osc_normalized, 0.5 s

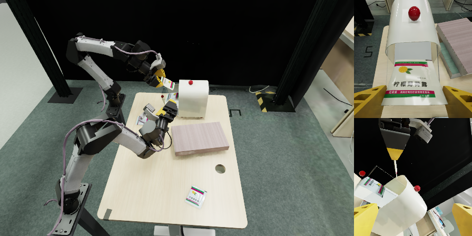R 350 101 215, 14 96 24, 48 -28 83, 93. L 310 285 229, 77 -2 -64, -4 -100 -1, 68. Camera 444 -575 836, -5 69 -72, 100 6 0

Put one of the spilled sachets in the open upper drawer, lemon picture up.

[0.000, 0.000, 0.000, 0.000, 0.000, 0.000, -1.00, 0.141, -0.001, -0.237, 0.006, 0.118, 0.006, -0.37]
